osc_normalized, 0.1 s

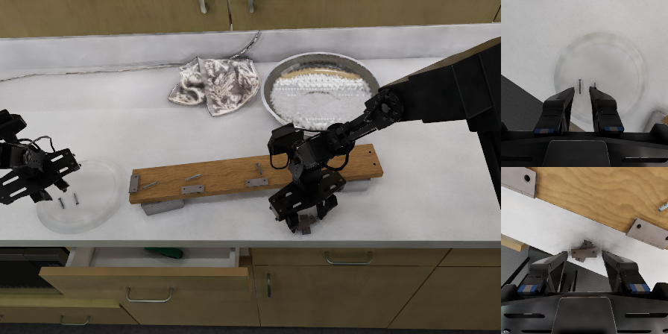R 378 -143 16, 0 0 -100, 36 -93 0, 62. L 510 382 56, 34 16 -93, 45 -89 1, 26. Camera -6 -18 715, 61 -3 -79, -13 -99 -6

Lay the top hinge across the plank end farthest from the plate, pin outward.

[0.000, 0.000, 0.000, 0.000, 0.000, 0.000, -0.94, 0.001, 0.001, 0.003, 0.000, 0.000, 0.000, 0.18]
